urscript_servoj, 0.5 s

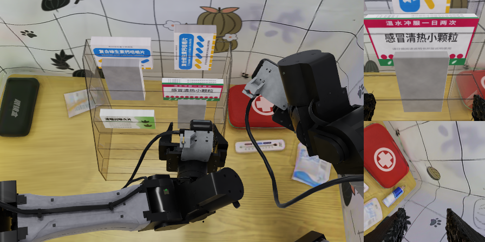R joints 28 68 87 -67 31 -44, 287 -252 346, 75 -18 -64, 53 -42 74, 39. L joints -77 102 74 -13 -70 -38, 255 -59 235, 97 -4 -23, -4 -100 -3, 89. Camera -47 -26 869, 45 -1 -89, -1 -100 1
servoj([0.4951, 1.1857, 1.5271, -1.1727, 0.5457, -0.7619]) # right
rq_move(148) # right
servoj([-1.3353, 1.7764, 1.2882, -0.2218, -1.2205, -0.6564]) # left
rq_move(14) # left

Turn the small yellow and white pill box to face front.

servoj([0.5037, 1.1670, 1.5187, -1.1453, 0.5723, -0.7638]) # right
rq_move(151) # right
servoj([-1.3426, 1.7847, 1.2939, -0.1971, -1.2625, -0.6493]) # left
rq_move(15) # left
